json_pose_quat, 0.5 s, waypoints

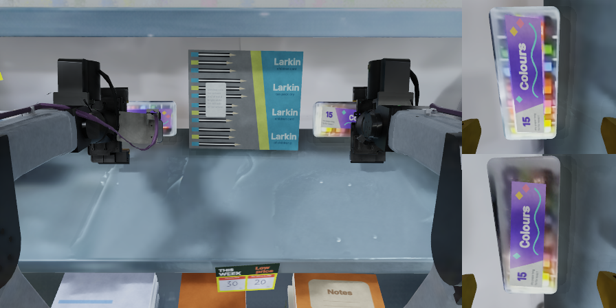R 424 -263 79, 84 -13 -53, -53 0 -85, 85. L 421 206 78, 84 -14 -53, -54 0 -84, 86. Camera -253 -3 510, 80 0 -60, 0 -100 0
{"right": {"position": [0.424, -0.263, 0.079], "rotation": [0.302, -0.594, 0.641, -0.381], "gripper": 0.085}, "left": {"position": [0.421, 0.206, 0.078], "rotation": [0.296, -0.595, 0.642, -0.382], "gripper": 0.086}}

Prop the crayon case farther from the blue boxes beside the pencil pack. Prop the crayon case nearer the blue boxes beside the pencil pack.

{"right": {"position": [0.424, -0.264, 0.079], "rotation": [0.300, -0.592, 0.642, -0.384], "gripper": 0.086}, "left": {"position": [0.422, 0.206, 0.081], "rotation": [0.298, -0.593, 0.641, -0.386], "gripper": 0.087}}
